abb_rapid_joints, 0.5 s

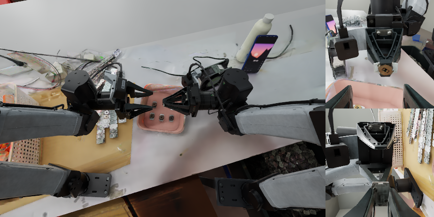R joints 23 100 30 61 -70 86, 246 -3 154, -6 100 -5, -8 -6 -100, 16. L joints -13 93 22 61 72 4, 251 57 154, 8 -100 -5, -99 -9 9, 51. Camera 56 -4 554, 39 4 -92, 5 -100 -2
T_ROB_R: MoveAbsJ [23.0,99.7,29.8,60.7,-70.3,85.9], vmax, fine, tool0;
T_ROB_R: g_MoveTo 16.2;
T_ROB_L: MoveAbsJ [-12.8,93.1,22.0,61.2,72.3,4.1], vmax, fine, tool0;
T_ROB_L: g_MoveTo 51.3;

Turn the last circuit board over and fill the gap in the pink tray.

T_ROB_R: MoveAbsJ [23.2,100.5,29.9,69.9,-69.6,90.5], vmax, fine, tool0;
T_ROB_R: g_MoveTo 9.3;
T_ROB_L: MoveAbsJ [-13.0,92.7,21.5,69.2,73.3,0.9], vmax, fine, tool0;
T_ROB_L: g_MoveTo 52.4;
